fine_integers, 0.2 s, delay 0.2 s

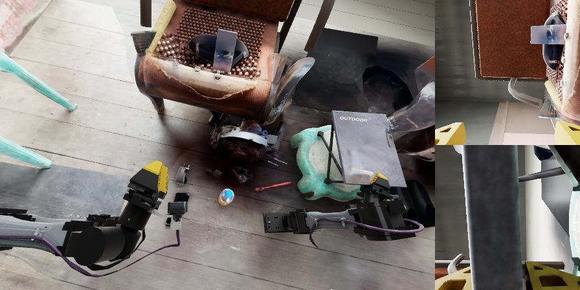R 164 -701 306, 91 -42 1, 2 1 -100, 22. L 130 96 597, 91 -42 6, 6 -1 -100, 56. Camera 14 -3 1057, 36 -7 -93, -3 -100 7
16440,-70143,30608,-9579,15105,-15177,2199,12961,9588,59652,-9238,14678,-15440,5553

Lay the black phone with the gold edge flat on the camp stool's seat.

16357,-70221,30501,-9470,15154,-15220,5611,12961,9580,59646,-9242,14670,-15448,5610
